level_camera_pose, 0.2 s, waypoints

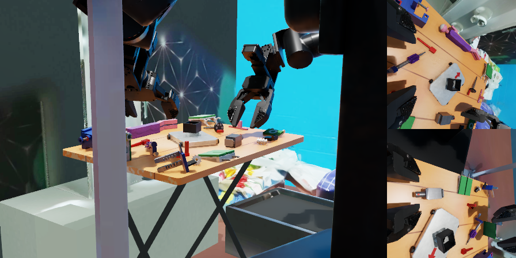R 143 261 1372, -37 71 -61, -84 3 55, 46. L -104 224 1254, 15 71 69, 98 0 -22, 82. Camera 311, 0 20 98, 100 0 0
R536565593463571439416503555046 L474556563515571569598500478082

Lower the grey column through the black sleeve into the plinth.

R535566592463571440416503554045
